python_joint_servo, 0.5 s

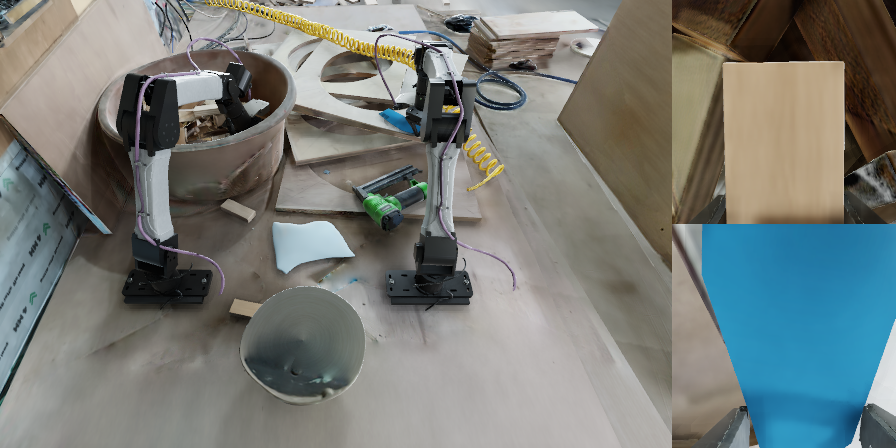R joints -3 135 130 -78 5 -56, 482 -345 121, 11 -9 -99, 79 -60 14, 37. L joints -16 119 95 -45 3 11, 460 165 97, 33 -15 -93, -47 -88 -2, 34. Camera -442 -95 793, 63 1 -77, 1 -100 0
right.servo_j([-0.046, 2.359, 2.264, -1.365, 0.079, -0.969])
right.gripper.move(0.037)
left.servo_j([-0.284, 2.075, 1.651, -0.779, 0.055, 0.199])
left.gripper.move(0.034)

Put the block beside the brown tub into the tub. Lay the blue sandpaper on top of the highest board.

right.servo_j([-0.062, 2.387, 2.304, -1.382, 0.071, -0.970])
right.gripper.move(0.000)
left.servo_j([-0.279, 2.092, 1.639, -0.733, 0.082, 0.205])
left.gripper.move(0.000)
